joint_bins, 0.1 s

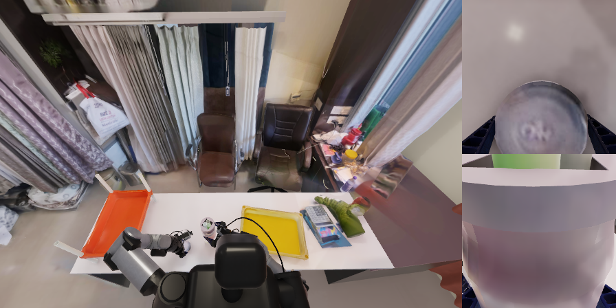R joints -15 -22 39 -113 -53 31 -124, 347 126 195, 42 89 -19, 90 -43 0, 85. L joints 96 143 48 -103 -54 -4 -33, 308 292 18, 19 -35 -92, -88 -47 0, 82. Camera -67 16 1302, 69 -4 -72, -3 -100 2

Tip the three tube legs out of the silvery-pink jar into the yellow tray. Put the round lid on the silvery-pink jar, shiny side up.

128 128 128 128 128 128 128 109 116 124 120 122 128 127 126 102
